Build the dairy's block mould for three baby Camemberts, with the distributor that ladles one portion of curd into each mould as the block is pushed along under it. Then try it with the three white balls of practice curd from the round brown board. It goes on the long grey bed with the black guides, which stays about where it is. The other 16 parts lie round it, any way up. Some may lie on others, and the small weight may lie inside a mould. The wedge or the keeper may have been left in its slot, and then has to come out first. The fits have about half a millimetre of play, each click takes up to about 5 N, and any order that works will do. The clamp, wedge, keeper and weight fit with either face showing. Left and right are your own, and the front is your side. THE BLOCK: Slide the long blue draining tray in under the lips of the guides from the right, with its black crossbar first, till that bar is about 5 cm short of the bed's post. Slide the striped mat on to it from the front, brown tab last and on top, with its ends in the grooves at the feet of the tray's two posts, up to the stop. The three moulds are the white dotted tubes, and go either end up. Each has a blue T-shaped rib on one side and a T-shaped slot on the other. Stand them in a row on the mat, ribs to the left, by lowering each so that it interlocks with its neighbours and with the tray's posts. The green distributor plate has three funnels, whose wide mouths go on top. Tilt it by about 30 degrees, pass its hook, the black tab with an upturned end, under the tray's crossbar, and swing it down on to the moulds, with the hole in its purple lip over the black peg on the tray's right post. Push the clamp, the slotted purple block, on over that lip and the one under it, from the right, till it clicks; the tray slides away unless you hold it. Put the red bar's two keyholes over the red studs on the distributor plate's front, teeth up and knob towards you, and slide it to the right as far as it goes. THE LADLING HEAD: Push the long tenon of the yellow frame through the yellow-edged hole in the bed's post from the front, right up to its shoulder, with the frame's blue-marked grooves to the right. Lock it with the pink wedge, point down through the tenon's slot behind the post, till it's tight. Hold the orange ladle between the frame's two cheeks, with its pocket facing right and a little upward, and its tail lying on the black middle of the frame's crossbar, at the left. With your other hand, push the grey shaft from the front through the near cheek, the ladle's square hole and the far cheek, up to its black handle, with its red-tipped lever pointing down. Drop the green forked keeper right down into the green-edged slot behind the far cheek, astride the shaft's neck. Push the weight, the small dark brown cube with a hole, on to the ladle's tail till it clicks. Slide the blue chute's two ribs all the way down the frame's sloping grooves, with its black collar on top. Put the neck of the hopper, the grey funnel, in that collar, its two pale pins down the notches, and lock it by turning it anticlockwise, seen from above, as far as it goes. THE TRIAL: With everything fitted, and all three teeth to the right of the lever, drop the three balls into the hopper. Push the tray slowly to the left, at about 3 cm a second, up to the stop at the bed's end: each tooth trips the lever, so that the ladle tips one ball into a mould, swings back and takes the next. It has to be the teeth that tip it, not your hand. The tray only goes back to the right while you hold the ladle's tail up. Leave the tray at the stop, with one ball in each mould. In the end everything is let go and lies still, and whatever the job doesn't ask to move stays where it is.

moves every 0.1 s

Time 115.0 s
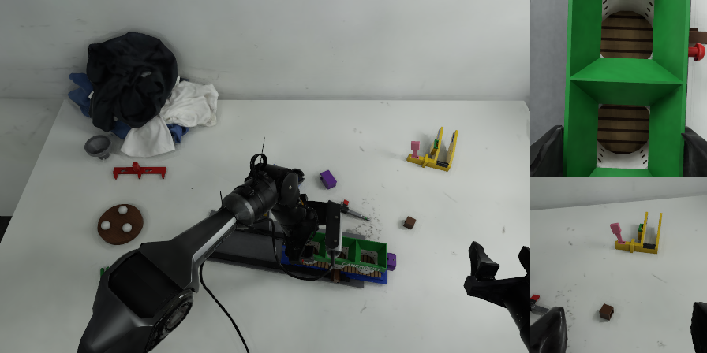C555 R587629308512541590599499487063 L523679333536593495485500401056

R497498508497498500480
R494496516494496500480
R489491532490493500489
R484488543487490499500
R478492557484488499500
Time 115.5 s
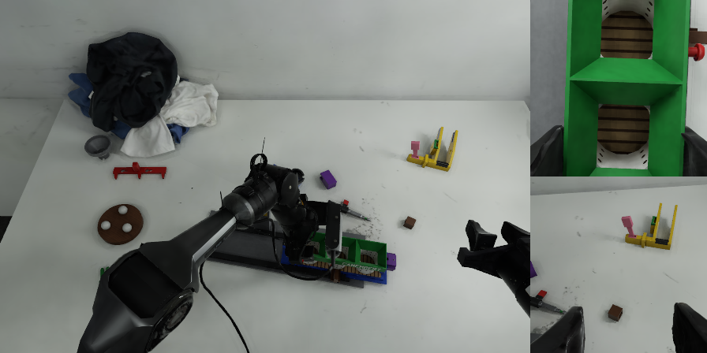C555 R585627317508550586600498492044 L523679333536593495485500401056

R473497565482487498500
R468508569481486498500
R466516568481486498500
R463525564482487497500
R461530560483487497500
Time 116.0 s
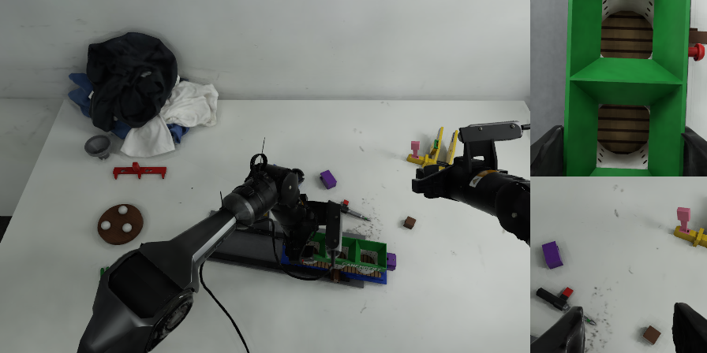C555 R572634349494573568599497512044 L523679333536593495485500401056

R459537554484487497500
R460542549485487497500
R458548543486488497500
R457551539486488497500
R456555533486488497500
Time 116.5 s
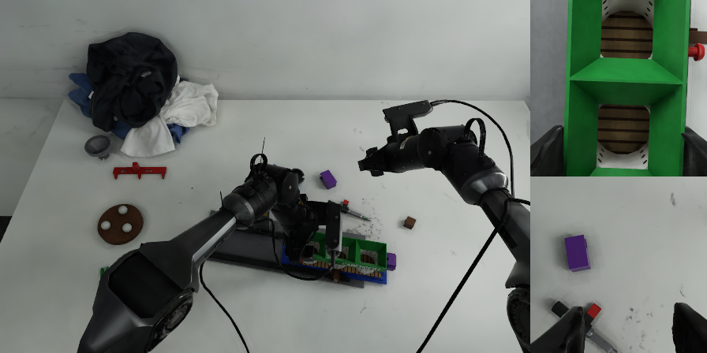C555 R557655370488586549596497528044 L523679333536593495485500401056

R457557528487488496500
R461553519488490497500
R466547513490491497500
R475535508493493498500
R481526506495494499500
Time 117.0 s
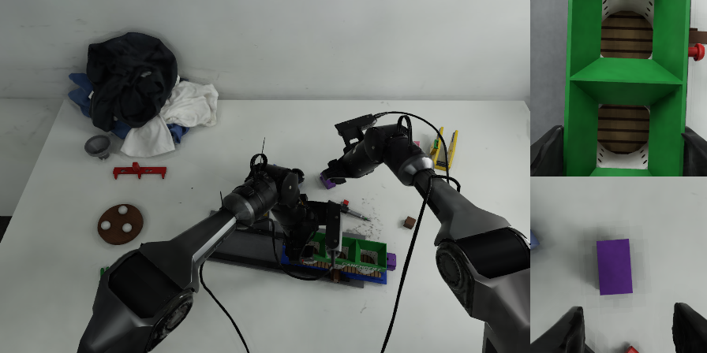C555 R544678377486593534592499539044 L523679333536593495485500401056

R487516505498496499500
R489510505
R492503503
R495498502
R495494501
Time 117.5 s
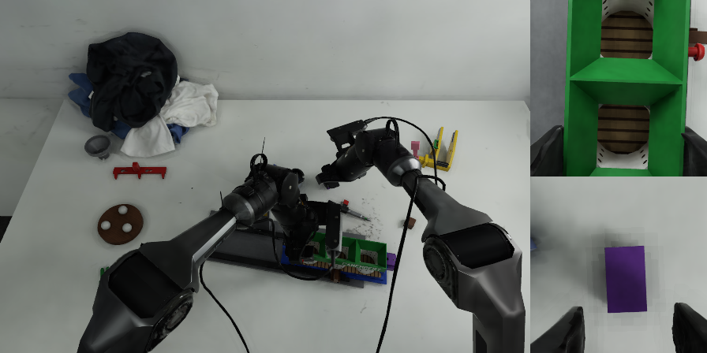C555 R542683378486594531591500541044 L523679333536593495485500401056

R496493501
R496493501
R496493501
R496494500
R498496499
R499497499
R500497500
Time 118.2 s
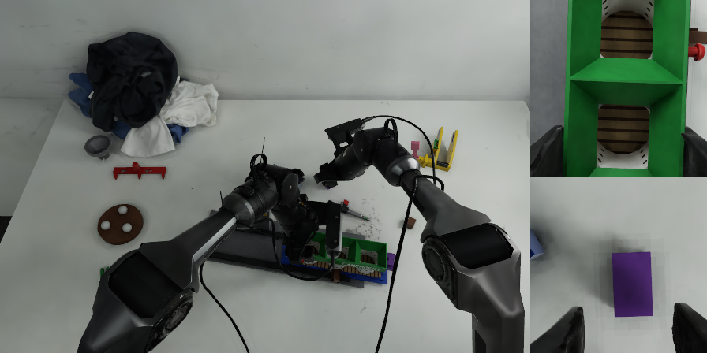C555 R541682379486594532591499542044 L523679333536593495485500401056

R500498500
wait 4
R503503500
R505506500
R502512501
R499518503
R498523506
